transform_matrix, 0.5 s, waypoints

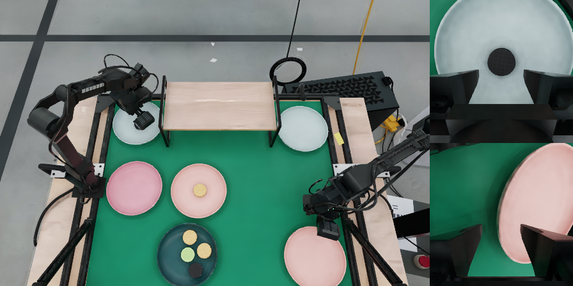R -149 -337 38, -50 13 -86, -82 24 51, 48. L 249 312 60, -2 0 -100, 72 70 -2, 58. Camera -281 8 1018, 41 0 -91, 0 -100 0
right matrix: -0.275 -0.823 -0.497 -0.149 -0.961 0.243 0.129 -0.337 0.015 0.514 -0.858 0.038; gripper: 0.048
left matrix: -0.696 0.718 -0.024 0.249 0.718 0.696 0.003 0.312 0.019 -0.015 -1.000 0.060; gripper: 0.058

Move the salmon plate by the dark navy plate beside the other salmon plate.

right matrix: -0.274 -0.822 -0.499 -0.154 -0.962 0.243 0.126 -0.335 0.017 0.514 -0.857 0.021; gripper: 0.046
left matrix: -0.695 0.718 -0.023 0.249 0.718 0.696 0.002 0.312 0.018 -0.015 -1.000 0.060; gripper: 0.059
